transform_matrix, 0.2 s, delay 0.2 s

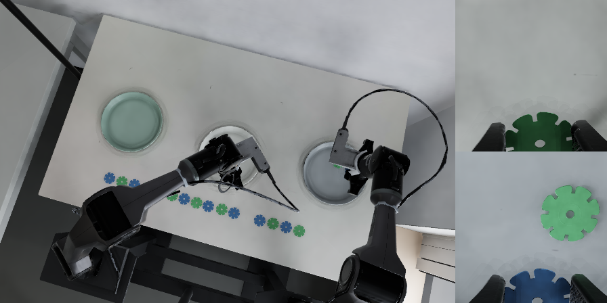R 414 -321 56, 0 0 -100, 100 -6 0, 31. L 321 10 56, -3 1 -100, -69 -72 1, 32. Camera 224 -37 986, 15 6 -99, 29 -96 -1
right matrix: 0.062 0.998 -0.002 0.414 0.998 -0.062 0.001 -0.321 0.001 -0.002 -1.000 0.056; gripper: 0.031
left matrix: 0.723 -0.690 -0.027 0.321 -0.690 -0.724 0.010 0.010 -0.026 0.012 -1.000 0.056; gripper: 0.032

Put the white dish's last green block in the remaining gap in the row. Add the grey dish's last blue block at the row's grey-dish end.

right gripper: 0.025
left matrix: 0.957 -0.289 -0.023 0.282 -0.289 -0.957 -0.006 -0.025 -0.020 0.012 -1.000 0.051; gripper: 0.025
